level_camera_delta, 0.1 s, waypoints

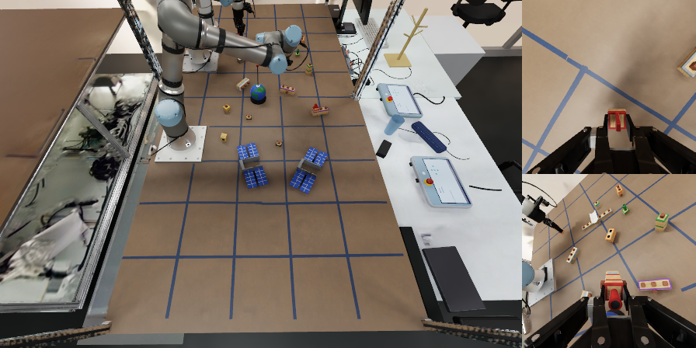R 92 780 1175, -14 78 61, 83 43 -36, 31. L -166 929 1745, 0 100 0, 55 0 -84, 30. Camera 991, -1 87 49, 100 1 0

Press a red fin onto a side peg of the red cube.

R488493515499522520469 L500500501500500500470
